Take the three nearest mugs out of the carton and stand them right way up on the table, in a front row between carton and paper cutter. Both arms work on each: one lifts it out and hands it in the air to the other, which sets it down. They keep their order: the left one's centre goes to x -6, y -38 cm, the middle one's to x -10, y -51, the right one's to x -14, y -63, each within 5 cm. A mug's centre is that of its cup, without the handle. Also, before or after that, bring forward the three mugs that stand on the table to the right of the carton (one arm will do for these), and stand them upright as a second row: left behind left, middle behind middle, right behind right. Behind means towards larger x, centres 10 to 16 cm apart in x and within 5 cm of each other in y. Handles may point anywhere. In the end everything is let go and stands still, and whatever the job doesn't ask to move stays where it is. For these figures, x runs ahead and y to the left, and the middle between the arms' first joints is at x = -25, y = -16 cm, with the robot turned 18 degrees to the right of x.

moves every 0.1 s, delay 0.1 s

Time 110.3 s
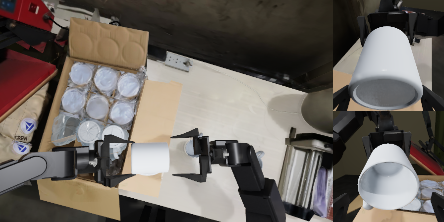C582 R500658245401483498497508600099e587697193 L475653243590543503503500400081e382579217

R491497497
R488496496
R487496496
R486497497
R491497497
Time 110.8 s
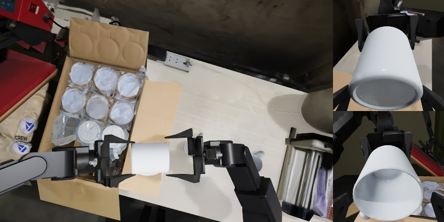C582 R494657244401483498497508600099e585698194 L475653243590542503503500400081e382579217

R492497497
R493497499
R491497498
R493497498
R494497498
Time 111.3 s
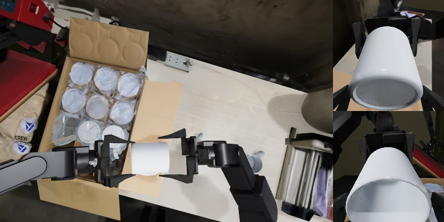C582 R490656244401483498497508600099e582699196 L475653243590542502503500400081e382579217

R494497498
R494497498
R496497498
R498498499
R500498499500499500469
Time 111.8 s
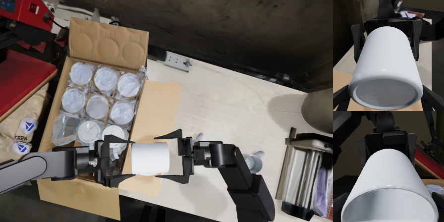C582 R488656244401483498496508600099e581700197 L475653243590542502503500400081e382579217

R500498499500499500469
R500498500501500500482
R500498500501500500488
R500498500500500500487
R500497500500500500487
R500498500
R500498500
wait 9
L499501500500500500520
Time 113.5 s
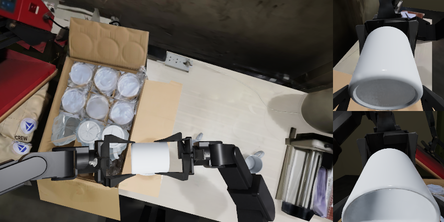C582 R488656244401483498496508600081e581700197 L475653243591542503503500400081e382579217

L499501500500500500520
R501498499 L494499500500499501515
R502497500 L489497500
R507498500500501499490 L478495503501501502500
R512500500499502498490 L469497506502503505500
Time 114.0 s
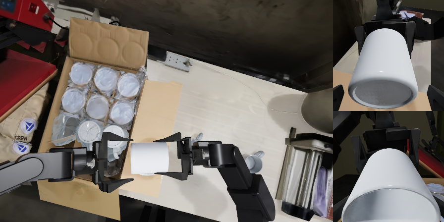C582 R488656243401484497495508600081e583698196 L472652240590545499499499400100e380579215

R524504500497504494490 L470504517505503508500
R535510499495506489490 L473510524508505511500
R536515493495507486490 L475515524507506513500
R531517487494507486490 L476516525507505513500
R518511487496504491490 L484512519504502509500
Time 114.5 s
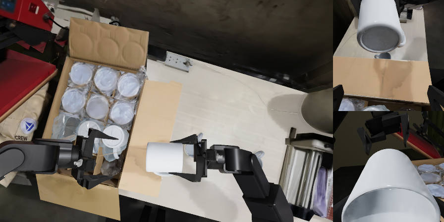C582 R501661242400503508508518598081e594692188 L459657245579561492483508402100e376581211

R517515484495503491490 L485511517504503509500
R520522483492505488490 L479517515505507514500
R517519485495504491490 L486511516503503509500
R516521484494504491490 L486510516504504509500
R517524483491505488490 L480515515506507513500
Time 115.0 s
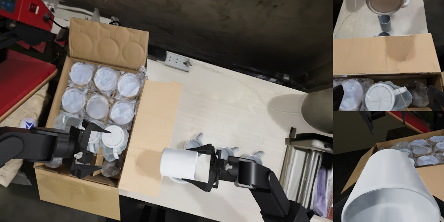C582 R509667237403520514519523595081e605684176 L451663249567573488471511405100e378581214

R516520484494504490490 L487511515504503509500
R517521484494505490490 L486510515504504509500
R518525482492506488490 L480515515506508514500
R516521484494504490490 L487511514503503509500
R515522485493504490490 L487510513504504509500
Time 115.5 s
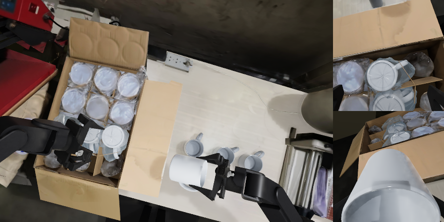C582 R518676231410539519532527591081e610678167 L444669253553584488460512409100e380581217

R515527484491506487490 L479515515506508513500
R518533479490507484490 L477517517506508515500
R517533479490506484490 L478517518506508515500
R512533480491506485490 L479517516506509515500
R511534481490506485490 L481519514505508515500
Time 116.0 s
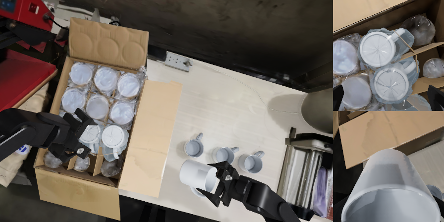C582 R526689225428565524552528581081e614671158 L433677259529595491442510419100e384582222

R508534479489505485490 L485522511505509515500
R505534481491506485490 L488524510506510515500
R501535481490506485490 L493524504504508513500
R498536480489505486490 L496523498503508512500
R493535482490504487490 L498518496501506509500
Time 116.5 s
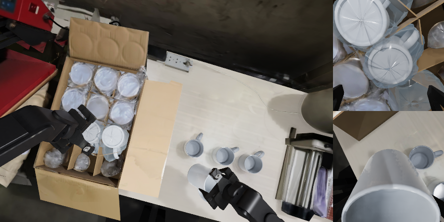C582 R532706219455587520571521567081e613672160 L427687265505600500429503429100e390583229

R493535482490504487490 L499513495499504506500
R493537482490504488490 L498508497500502504500
R494539482489505487490e489513525 L498505497
R494540483489504488490e489511528 L498503497
R496537488491502488490 L498502498
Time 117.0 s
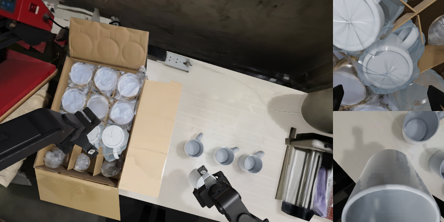C582 R531724213480598509582512556081e608680170 L427690264501600500427501431100e394583232

R499530496494504491490 L498502499
R500534496494504492490 L499502499
R503540495494504491490e490505519 L498502499
R502546492491504491490e488505522 L498501499
R504530495493501493490
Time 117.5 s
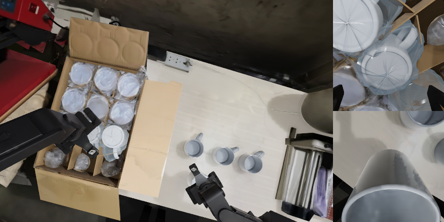C582 R530737211493600503586504551081e603685178 L427690263500600499427500432100e394583232

R503527503498502496490
R505532502499502496490e494503510
R503538496496502496490e492504512
R505526495496501495490
R505519501499501497490
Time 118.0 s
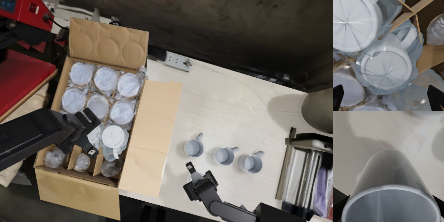C582 R530752211499600499588501548081e600687185 L427691263500600500427500432100e394583232

R503519501
R503520497e496500506
R503520495e496500507
R504515495498500498490
R504510502
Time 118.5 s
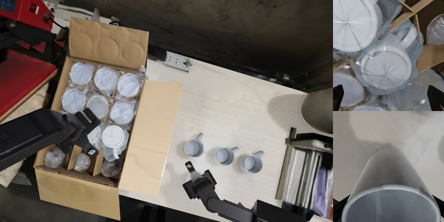C582 R530758211499600500587501549081e598687186 L427691263500600500427500432100e394583232

R503510499
R502512498
R502514496e497501505
R502514494e497501505
R503509495498499498490
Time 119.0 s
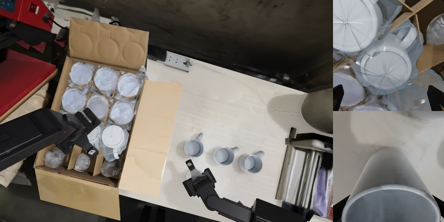C582 R530762210499600499587501549081e598688187 L427691263500600500427500432100e394583232

R503504501
R503503501
R503503501
R503503500
R503503500
R502503499
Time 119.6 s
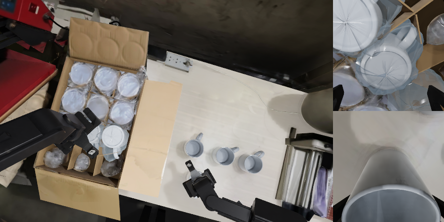C582 R530762211499600499588501548081e597688188 L427691263500600500427500432100e394583232

R501502500
hold
hold
hold
R500500499500500500519 L500504501
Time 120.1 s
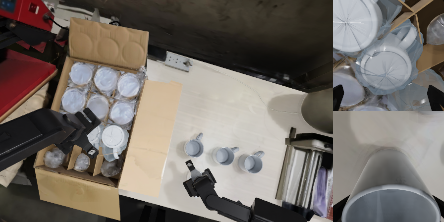C582 R531763211500600499588501548081e597688188 L427691263500600500427500432100e394584233

R500500499500500500519 L500508501
R500495499500500500515 L500516500
R500490499 L499520500
R501476501 L498520499
R499464500 L498517499
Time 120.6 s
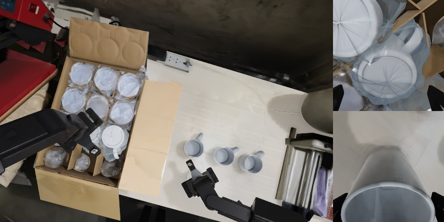C582 R531760211501600498588500548099e598686189 L427697264499600500426500432100e395587236

R498472501e505482509 L499510500
R501473500e507479507 L499508500
R503468496499499501500 L499509501
R500462497501498503500 L499511500
R501462502505496508500 L499510500
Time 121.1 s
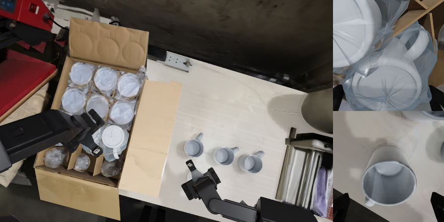C582 R530744213499600500587501549099e601677191 L427702264499600500426499433100e396590239

R500462507508493513500e523469480 L499509501
R505466508509494513500e524470474 L499505501
R504469511511493512500 L498503501
R502473508509494513500 L499501502500499499468
R503473508508494513500 L499501502500499499468
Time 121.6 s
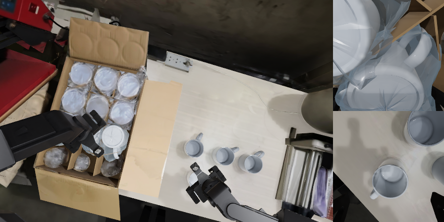C582 R529730217476596512578512561099e609666183 L427704264499600499426499433093e396591241

R505472511510494512500 L499501502500499499483
R507474513510495512500 L499501502500499499489
R507476512508495512500 L499498501500499499489
R510478516508497511500 L499496500500499499489
R510477517509497512500 L499487501
